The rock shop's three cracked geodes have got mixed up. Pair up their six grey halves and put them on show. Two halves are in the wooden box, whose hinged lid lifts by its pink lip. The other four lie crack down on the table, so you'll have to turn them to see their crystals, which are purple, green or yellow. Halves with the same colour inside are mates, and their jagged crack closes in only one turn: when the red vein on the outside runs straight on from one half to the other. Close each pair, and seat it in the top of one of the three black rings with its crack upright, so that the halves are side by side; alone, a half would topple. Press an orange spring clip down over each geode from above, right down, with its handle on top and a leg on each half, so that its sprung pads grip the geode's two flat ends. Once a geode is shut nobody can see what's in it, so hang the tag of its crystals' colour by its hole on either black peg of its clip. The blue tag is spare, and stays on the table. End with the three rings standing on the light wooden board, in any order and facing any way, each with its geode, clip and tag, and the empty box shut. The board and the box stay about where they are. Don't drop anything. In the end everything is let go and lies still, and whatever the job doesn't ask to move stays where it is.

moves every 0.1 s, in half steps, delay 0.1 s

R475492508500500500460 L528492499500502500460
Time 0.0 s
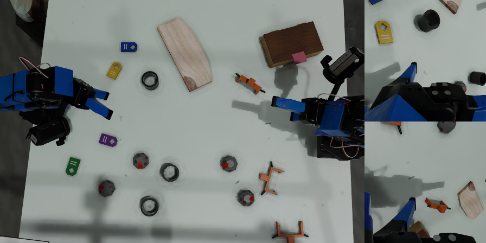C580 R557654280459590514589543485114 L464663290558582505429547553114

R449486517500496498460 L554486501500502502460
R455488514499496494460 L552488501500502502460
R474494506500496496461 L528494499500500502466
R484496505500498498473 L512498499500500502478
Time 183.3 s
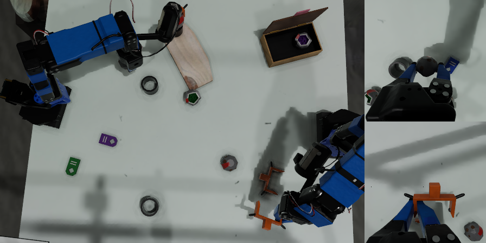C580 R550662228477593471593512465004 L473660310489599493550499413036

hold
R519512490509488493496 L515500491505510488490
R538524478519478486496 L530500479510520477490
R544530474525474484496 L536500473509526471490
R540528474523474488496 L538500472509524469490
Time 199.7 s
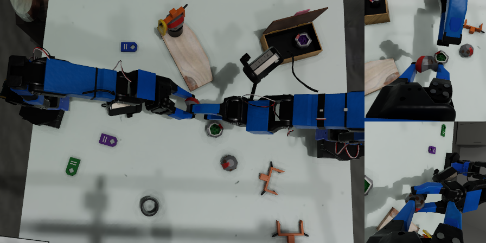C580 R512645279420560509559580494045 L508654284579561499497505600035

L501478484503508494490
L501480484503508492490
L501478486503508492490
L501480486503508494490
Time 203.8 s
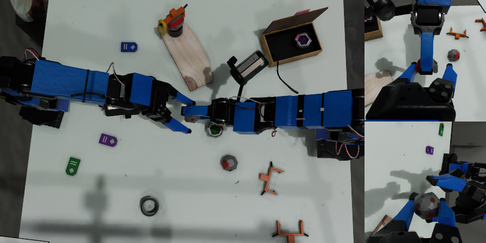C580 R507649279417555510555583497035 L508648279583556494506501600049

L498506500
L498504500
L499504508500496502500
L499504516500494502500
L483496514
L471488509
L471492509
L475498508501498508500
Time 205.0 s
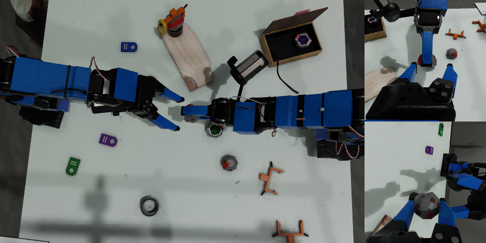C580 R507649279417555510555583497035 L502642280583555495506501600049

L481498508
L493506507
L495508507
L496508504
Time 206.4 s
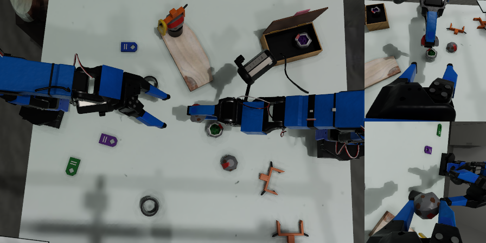C580 R510647279417555510555584497035 L495643282582557496497511599049

R506504495495500494490 L502496498424448503500
R507506489493500491490 L502496498424448501500
R503502494462524497490 L502498498424448503500
R502502496428548504490 L502498498424448503500
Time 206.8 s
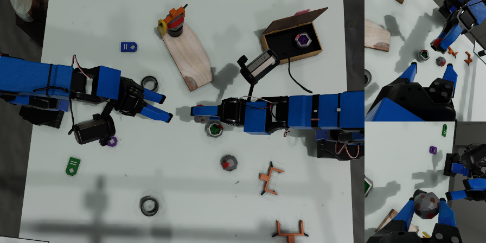C580 R512648279420559510558581489035 L495644283581558495460561568049

R499500494424552509490 L502496498424450503500
R499500494424552509490 L502496496424450505500
R498498496424552509490 L501496494422452505500
R498498496424552507490 L501496494424452505500
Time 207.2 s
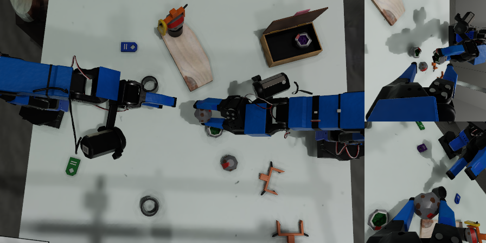C580 R513649279421560508536557426035 L495644284581559493441581503049

R498498496424552507490 L501498494424452505500
R498498496424554507490 L501496494422450505500
R509510491451534490490 L501496494422450505500
R521520488478512476490 L503494494424450507500
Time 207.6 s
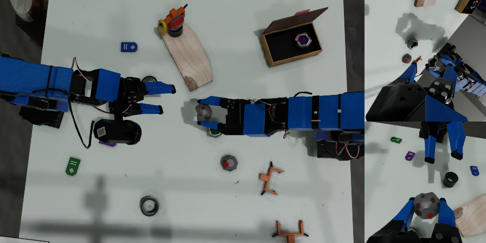C580 R514650279422563507499510401035 L494645283581558490450559436049

R525526488485508471490 L503494494424450507500
R523528488485508469490 L503492494424450505500
R525530488485510467490 L478506496450468506500
R525530490487512467490 L455514496476488504500
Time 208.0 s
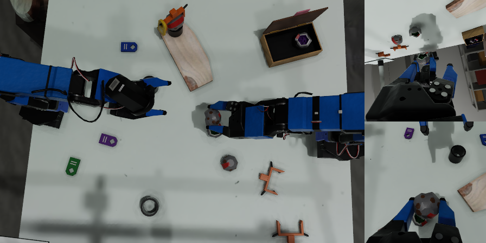C580 R519655277438578505491499400035 L493644283583555488479511403049

R527532488487512467490 L447524495482492506500
R523526488489510471490 L451524496482492506500
R517518492494506478490 L468514497488494503500
R515518493494508478490 L489506495
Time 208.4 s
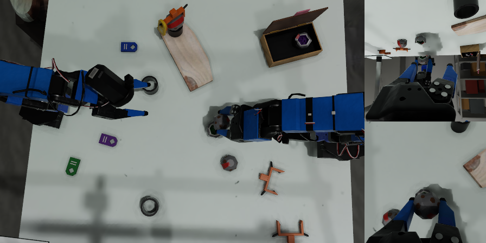C580 R525660276456590502483494402035 L484648283582556486486497401049

R521524490494510474490 L498502496
R517522490494506478490
R515516493496506482490 L500500496
R513514493497506484490 L502498496
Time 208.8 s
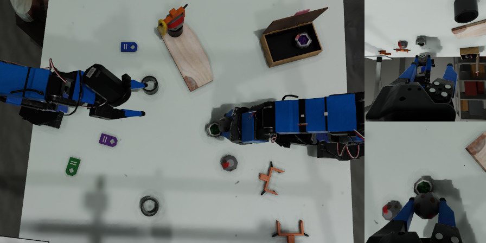C580 R529664275470595501476494403035 L483648283582556486486496401049

R511514493497506484490 L502498496
R512514495497506486490
R512514495499504486490
R511512493499504486490
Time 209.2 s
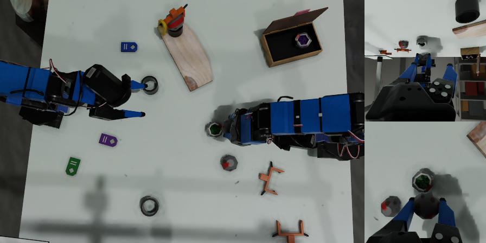C580 R531666274479598501471494404035 L483648282582556486486496401049

R508508495499502492490
R504506496
R502504496
R502504498
R504506498
R504506498
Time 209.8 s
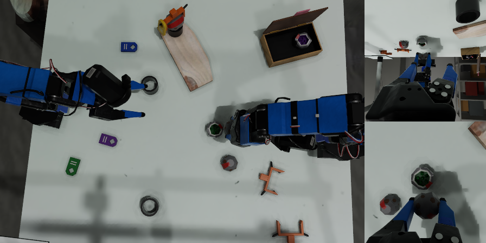C580 R532667274483599500470495405035 L483648282582556485486495401049

hold
hold
hold
hold
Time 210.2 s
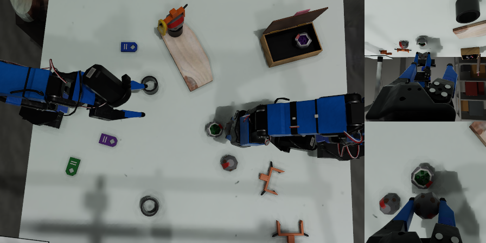C580 R532667273484599500470495405035 L483648282582556485486495401049

R478500504499502488490
R459500510500502480490
R463498509499500488490
R474498506499500492490
R474498506499502490490
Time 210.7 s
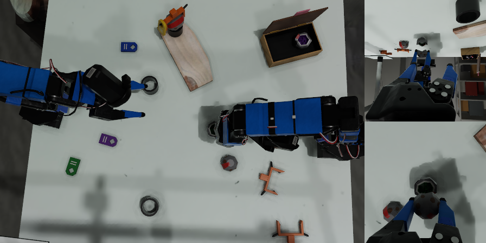C580 R526667274495600500470498405035 L483648282582556485486495401049

R478502506
R486506505
R498510504
R502512504
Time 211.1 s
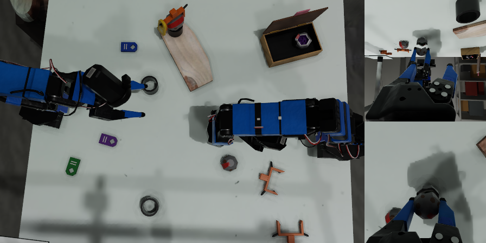C580 R523668274499600500470499405035 L483648282582556485486495401049

R502510504500500498490
R504512504
R500512504
R500510504
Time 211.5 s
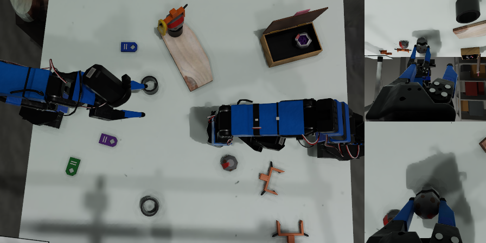C580 R523670274499600500470500405035 L483648282582556485486495401049

R500510504
R498510504
R501508506
R500502504
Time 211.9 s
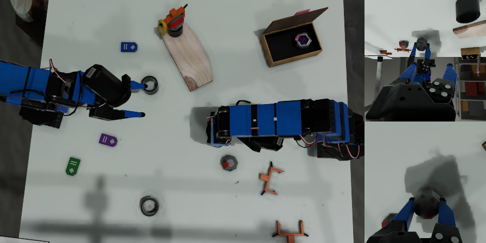C580 R523672274499600500470499405035 L483648282582556485486495401049

R500502504
R502502504
R500502504
R500502504
R500502504
R500502504
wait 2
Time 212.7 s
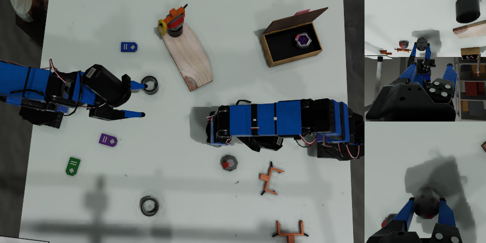C580 R523672274498600500469499405035 L483648282582556485486495401049

hold
R502500502500500500514
R502500500500500500512
R502500500500500500510
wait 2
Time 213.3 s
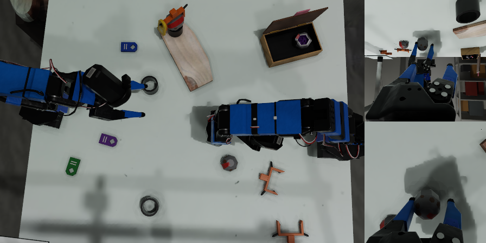C580 R523673274499600500468499405045 L483648282582556485486495401049

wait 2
R497498494500496500500
R495496488
R493494489500496502500
R497498492
R498500496
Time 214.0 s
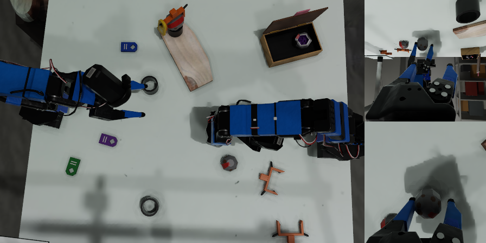C580 R523672274499600500469500405045 L483648282582556485486495401049

hold
R498498496
R498500496
hold
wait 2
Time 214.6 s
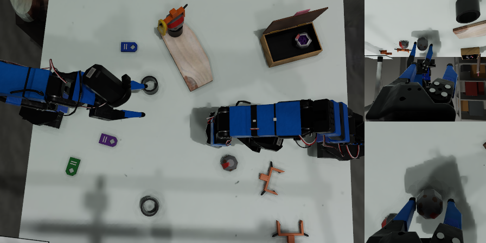C580 R523672273499600500470499405045 L483648282582556485486495401049

R498472500500498502500 L524516494499502490500
R498446500 L549530486496504478500
R492444499501500506500 L541538488497502484500
R492468499501500506500 L539538488497502484500
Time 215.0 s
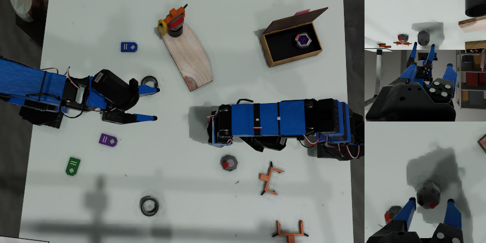C580 R524667273501600500470500405045 L490651280587546484484495401049

R496488500 L547542486496504480500
R498494500 L543534486498502482500
R509496493500504504500 L545528486496502480500
R521500486500508504500 L551534485496502476500
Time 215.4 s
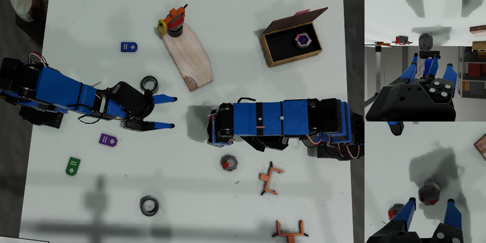C580 R523664273499600500470499405045 L499660278592534481482495402049

R521504486500508502500 L545530486496502480500
R532504479498510504500 L545530486496502478500
R547502470499514506500 L553534485496502474500
R548502472498510504500 L547530488496502478500
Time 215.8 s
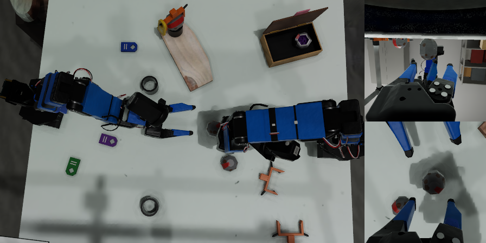C580 R529665269496600500464498407045 L510668275596519479480496402049

R547504470498508504500 L526508494497500486500
R555504463497508506500 L506498497
R559504461497506506500
R534502479496504504500
